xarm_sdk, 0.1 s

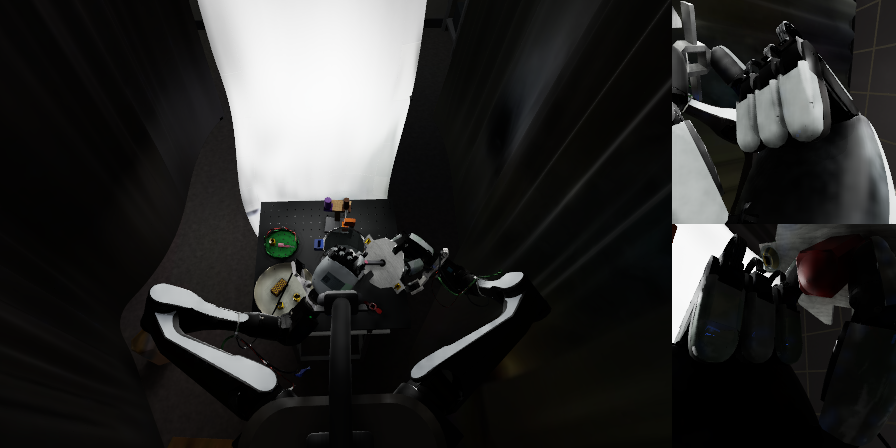R 346 -137 218, -38 75 55, -90 -43 -3, 26, tips 40 97 68, 43 48 76, 23 76 1, 39 72 -12, 53 71 -25. L 316 -42 299, 41 -77 -50, 22 -44 87, 19, tips 34 -95 75, 36 -53 81, 15 -76 10, 30 -76 -4, 44 -76 -15. Camera -127 35 1157, 54 -3 -84, -4 -100 1
right.set_servo_cartesian([346.2, -136.8, 217.9, -2.8, 56.6, 113.4])
right.set_gripper_position(234)
right.move_thumb(39.5, 97.1, 68.5)
right.move_index(43.3, 47.7, 76.4)
right.move_middle(23.1, 75.8, 0.6)
right.move_ring(38.7, 72.2, -11.8)
right.move_little(53.3, 71.1, -24.9)
left.set_servo_cartesian([315.9, -41.7, 299.2, 119.7, -0.4, 27.6])
left.set_gripper_position(176)
left.move_thumb(33.7, -94.9, 74.6)
left.move_index(36.1, -52.7, 81.4)
left.move_middle(14.8, -76.5, 9.8)
left.move_ring(30.5, -76.3, -3.8)
left.move_little(43.9, -76.4, -14.7)

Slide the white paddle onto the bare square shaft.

right.set_servo_cartesian([352.0, -138.1, 211.5, -0.3, 57.6, 114.4])
right.set_gripper_position(0)
right.move_thumb(39.9, 96.9, 68.2)
right.move_index(43.3, 47.5, 76.5)
left.set_servo_cartesian([314.2, -31.5, 320.3, 117.1, -2.3, 28.3])
left.set_gripper_position(0)
left.move_thumb(33.7, -95.1, 74.6)
left.move_middle(14.8, -76.5, 9.9)
